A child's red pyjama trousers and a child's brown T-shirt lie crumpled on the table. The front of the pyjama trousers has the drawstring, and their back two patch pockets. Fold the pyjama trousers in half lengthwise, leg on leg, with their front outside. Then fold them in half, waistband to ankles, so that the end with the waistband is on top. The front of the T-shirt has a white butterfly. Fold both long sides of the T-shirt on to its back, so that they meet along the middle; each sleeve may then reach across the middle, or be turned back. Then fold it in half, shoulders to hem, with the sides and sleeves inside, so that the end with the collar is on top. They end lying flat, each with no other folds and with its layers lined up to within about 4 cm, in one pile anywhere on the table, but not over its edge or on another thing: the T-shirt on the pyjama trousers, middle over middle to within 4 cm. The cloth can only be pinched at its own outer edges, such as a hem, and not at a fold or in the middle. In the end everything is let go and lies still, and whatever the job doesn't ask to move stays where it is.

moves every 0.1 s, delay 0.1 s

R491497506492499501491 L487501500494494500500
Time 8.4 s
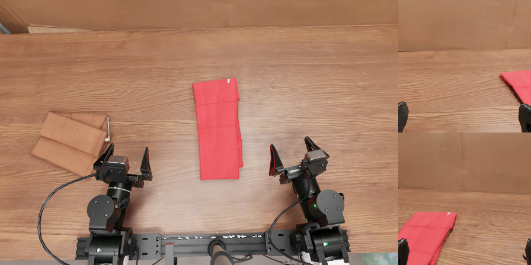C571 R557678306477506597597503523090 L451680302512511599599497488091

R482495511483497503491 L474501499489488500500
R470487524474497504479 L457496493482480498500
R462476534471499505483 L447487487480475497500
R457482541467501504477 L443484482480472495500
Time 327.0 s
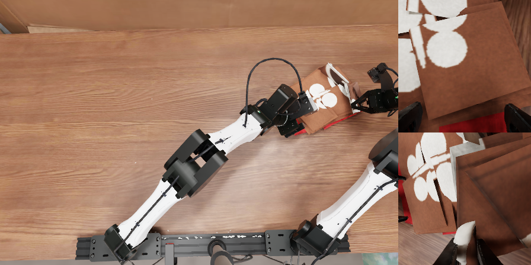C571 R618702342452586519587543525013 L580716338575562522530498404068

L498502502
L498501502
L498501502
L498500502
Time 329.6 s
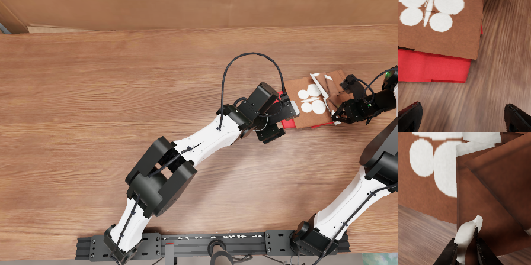C571 R605710334460591505587537532012 L558699328568570521530499405068

R483495494498497502490 L504493501
R489496497 L503495501
R494497498 L503495501
R497498498 L502497501
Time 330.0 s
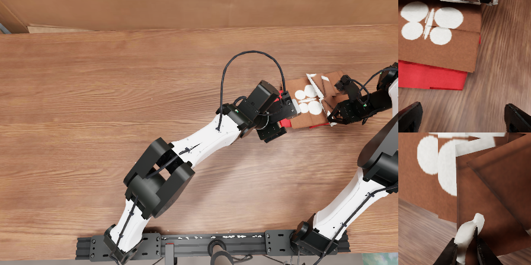C571 R601709333459591503586537534012 L559698328569569521529499404068

R498499499 L502498501
R498499500
hold
hold
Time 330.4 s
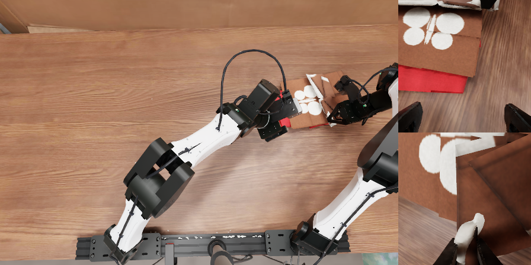C571 R601709333459591502586538533012 L559697328570568521529499404068

hold
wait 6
R500500500500500500515
R500500500500500500515
R500500500500500500512
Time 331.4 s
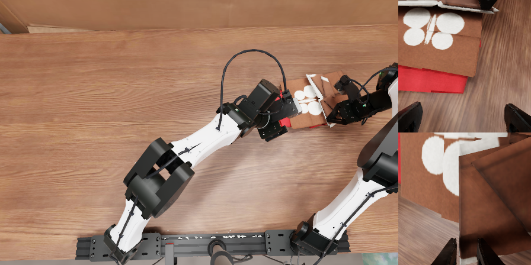C571 R600709333458591502586539533026 L559697328570568521529499404068

hold
hold
hold
R504495499
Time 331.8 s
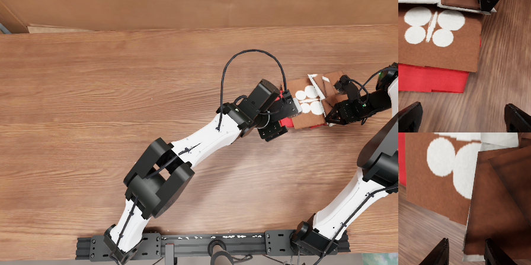C571 R600709333458591502586539534026 L559697328570568521529499404068

R506490499500500498500
R505485502502502491500
R506480506504504482500
R501479505504506474500
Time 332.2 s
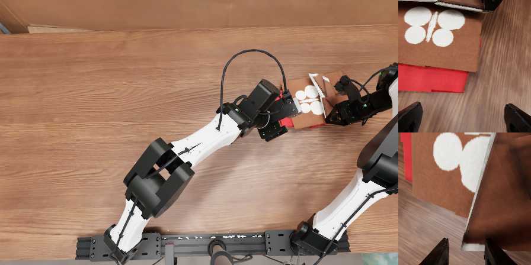C571 R600705332462593503588534533026 L559697328570568521529499404068

R497484504502508469500
R501494500499508477500
R508501497497508485500
R513506497497506491500
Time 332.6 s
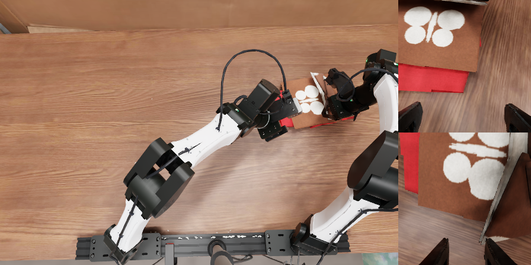C571 R595699334484598508594513532026 L559697328570568521529499404068

R513506499497505494500
R512504501499504495500
R511504502500503496500
R508503502500502497500
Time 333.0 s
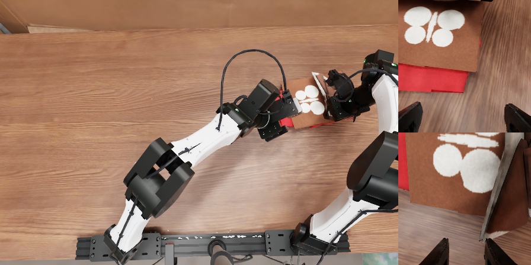C571 R597700334488599507595509529026 L559697328570568521529499404068

R504503500
R503503500
R502503500
R501502500
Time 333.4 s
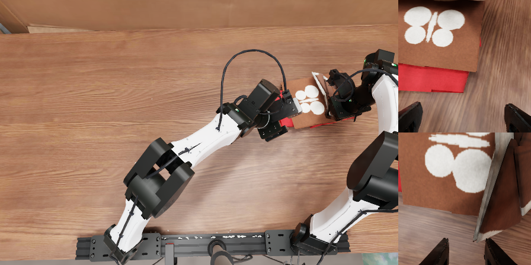C571 R598700334490599507596507528026 L559697328570568521529499404068

R501502500
R501502500
R501502500
R501502500
R500502500
R500502500
R499502500
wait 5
R495500506501502496496
R491500512502504492500
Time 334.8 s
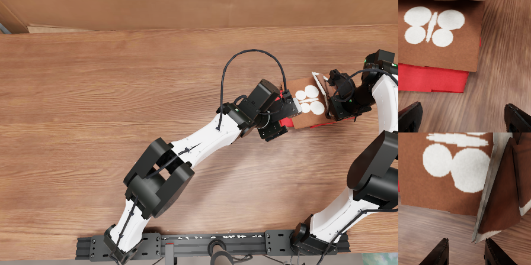C571 R599700334491599508596507527025 L559697328570568521529499404068

R486500518502507485489
R479501522502509480491
R485506522503509477489
R495512520503509474493
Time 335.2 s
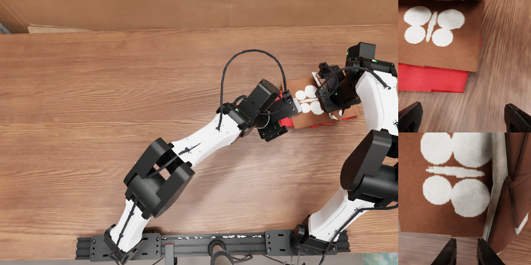C571 R592701343506599515597490523009 L559697328570568521529499404068

R508518512501508477491
R514519508500506480495
R519516503499504486500
R520513502499502491500
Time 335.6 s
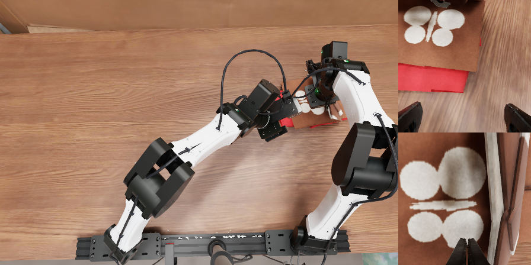C571 R595707348526595516594472517000 L559697328570568521529499404068

R519506500498501494500
R521501500498500496500
R524494501499500496500
R524487504500499497500
